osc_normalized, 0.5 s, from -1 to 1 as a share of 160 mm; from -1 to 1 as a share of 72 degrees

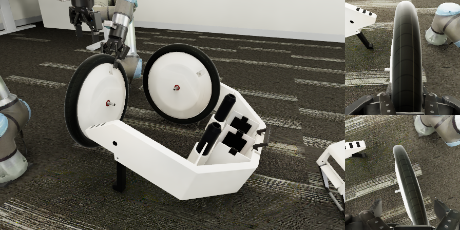R 270 -109 481, -5 2 -100, -95 30 5, 87. L 256 37 340, -3 -56 -83, -100 5 0, 46. Camera 888 -900 707, -30 82 -49, 94 35 0

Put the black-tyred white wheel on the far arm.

[0.015, 0.113, -0.049, 0.020, -0.052, -0.078, -1.00, 0.004, 0.090, 0.161, 0.351, -0.016, 0.002, 0.88]
